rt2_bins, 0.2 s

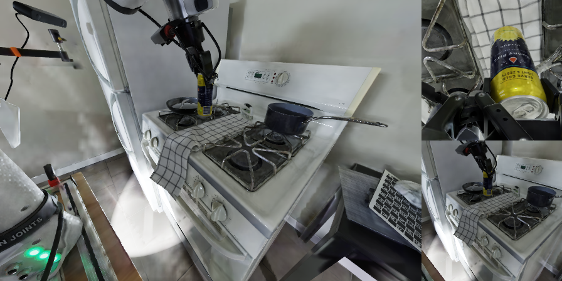R 515 -79 204, 31 -14 -94, 41 91 0, 59. Camera 136 -408 282, 67 52 -53, 63 -78 4

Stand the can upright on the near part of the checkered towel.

0 128 128 96 128 128 128 134
